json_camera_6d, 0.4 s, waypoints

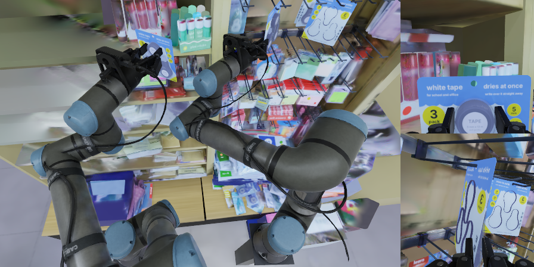R 229 -329 786, 72 -60 36, 67 45 -59, 14. L -145 -254 661, 45 -75 49, 89 36 -26, 47. Camera 1615, -1 -55 -83
{"right": {"position": [0.229, -0.329, 0.786], "rotation": [-0.194, -0.667, -0.719, 0.668, 0.446, -0.595], "gripper": 0.014}, "left": {"position": [-0.145, -0.254, 0.661], "rotation": [-0.014, -0.556, -0.831, 0.894, 0.365, -0.259], "gripper": 0.047}}

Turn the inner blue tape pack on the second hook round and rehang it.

{"right": {"position": [0.204, -0.333, 0.789], "rotation": [-0.096, -0.561, -0.822, 0.929, 0.246, -0.276], "gripper": 0.015}, "left": {"position": [-0.145, -0.254, 0.660], "rotation": [-0.014, -0.556, -0.831, 0.894, 0.365, -0.260], "gripper": 0.007}}
